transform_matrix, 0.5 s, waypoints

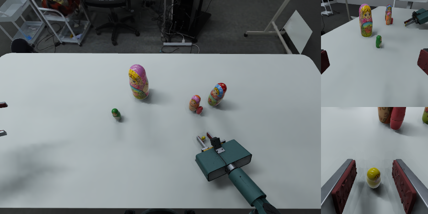R 524 -168 24, 81 31 -50, 36 -93 0, 34. L 525 446 197, 39 -86 -31, -91 -42 1, 86. Base. Head 0 62. Camera 352 0 589, 47 0 -88, 0 -100 0
right matrix: 0.467 0.361 0.807 0.524 0.178 -0.933 0.314 -0.168 0.866 -0.003 -0.500 0.024; gripper: 0.034
left matrix: 0.141 -0.909 0.392 0.525 -0.280 -0.417 -0.865 0.446 0.949 0.012 -0.314 0.197; gripper: 0.086
base: 0.000 0.000 0.000
head: 0.000 1.080

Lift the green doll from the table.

right matrix: 0.466 0.359 0.809 0.511 0.179 -0.933 0.311 -0.175 0.867 0.000 -0.499 0.077
head: 0.000 1.079
